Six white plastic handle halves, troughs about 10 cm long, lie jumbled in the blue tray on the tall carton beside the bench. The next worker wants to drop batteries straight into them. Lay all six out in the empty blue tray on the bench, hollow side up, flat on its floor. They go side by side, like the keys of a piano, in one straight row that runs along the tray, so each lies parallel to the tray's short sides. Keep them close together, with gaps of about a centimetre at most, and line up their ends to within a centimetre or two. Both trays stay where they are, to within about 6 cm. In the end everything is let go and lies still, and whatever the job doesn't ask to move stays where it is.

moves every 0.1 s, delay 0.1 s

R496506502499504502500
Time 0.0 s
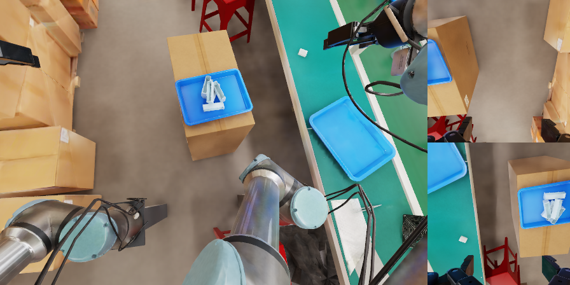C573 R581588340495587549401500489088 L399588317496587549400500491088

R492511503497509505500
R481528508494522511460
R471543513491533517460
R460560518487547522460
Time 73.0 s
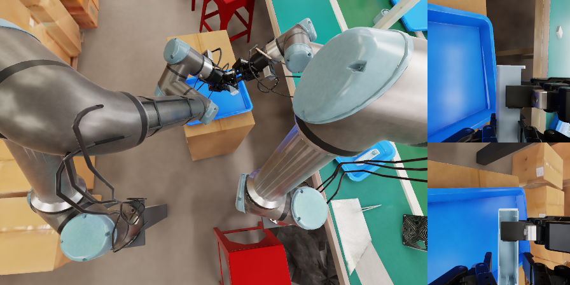C573 R527672371432572491428431491044 L530671361570571508570430509027

R499501500500500500460
hold
R500500500500500500471
R500500500500500500477
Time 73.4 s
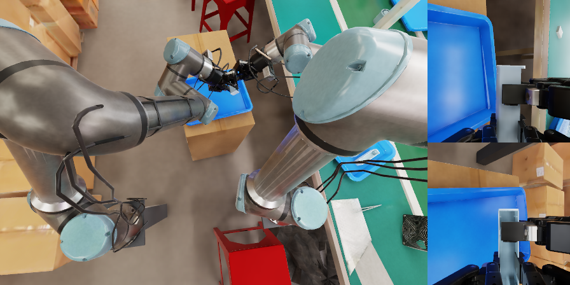C573 R526672371432572491428431491023 L530672361570571508570430509027

R500500500500500500477 L500500500500500500523
R500499500500500500477 L500500500500500500523
L498498500500500500523
L496496499500500500523
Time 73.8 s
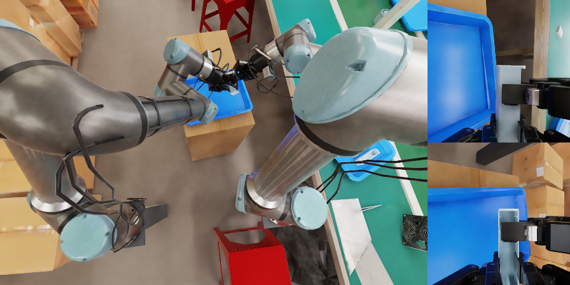C573 R526672371432572491428431491023 L530671361570571508570430509033

R503499500 L490490499501500500517
R505499500 L485485498
R514497502 L478477498
R523495503 L472472497
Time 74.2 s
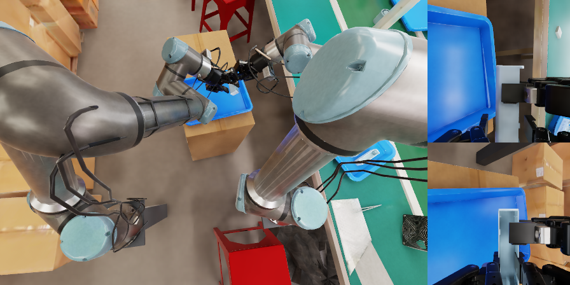C573 R527672371432572490428431491023 L528669360570571508570430509050

R538492504500501499490 L467466497
R550490504499502498490 L463463496
R566491498496506494490 L462462496
R578491493493510491490 L463463496
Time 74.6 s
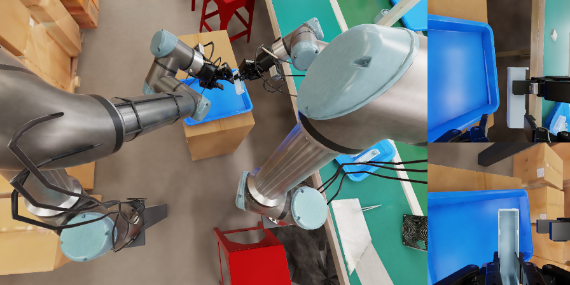C573 R536670372432573490428431492023 L520661360570571508570430508050

R592493484490515485490 L469469496
R602495477487520481490 L476476497
R610496471485524478490 L484484498
R614497467485527477490 L490490499
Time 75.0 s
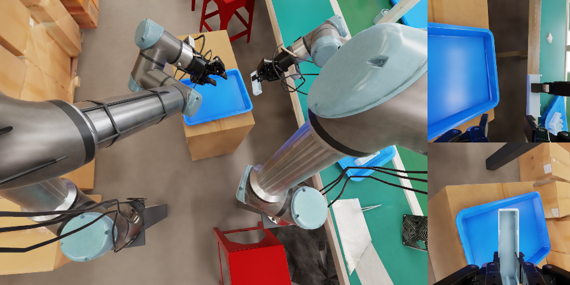C573 R558669368441580492420441508023 L513654359570571508570430508050

R616498465485530476490 L494495500
R617498464486531476490 L497497500
R618498464488532475490 L498499500
R618497464489533475490
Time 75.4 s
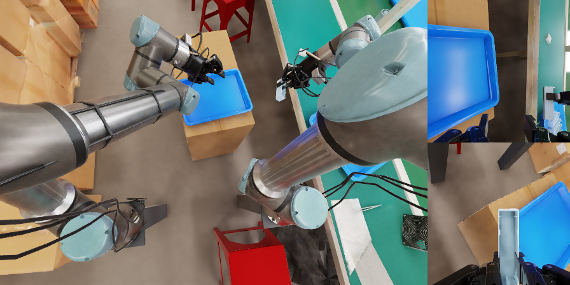C573 R585669360456590494415460534023 L512653359570571509570430508050

R619497464491533475490
R619497464492534476490
R619497464494534476490
R619497464495535476490
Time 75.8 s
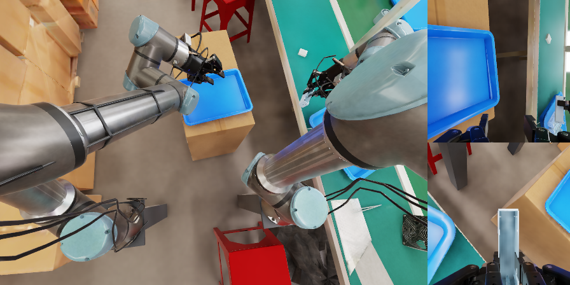C573 R614668352474596497422481560023 L512653359570571509570430508050

R613499465497534477490
R608500466498532478490
R589506472499527482490
R572512477500522486490
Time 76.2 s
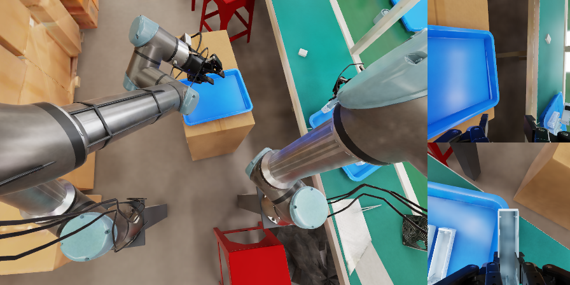C573 R642668344493600499441496581023 L512653359570571509570429508050

R548519484500514491490
R530524489500509494490
R517522494500505497490
R509520496
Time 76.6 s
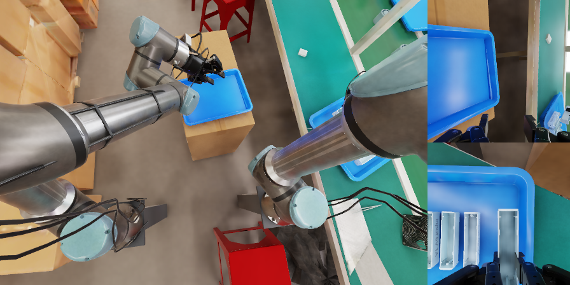C573 R651673341499600500449500586023 L512653359570571509570430508050

R505514498
R503509498
R502505499
R501502499
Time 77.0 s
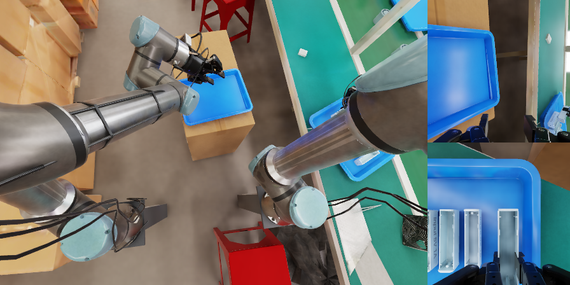C573 R652676341500600500449500586023 L512653359570571509570430508050

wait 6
R500501499
R500502499
R501507498
R501511497
R502520495
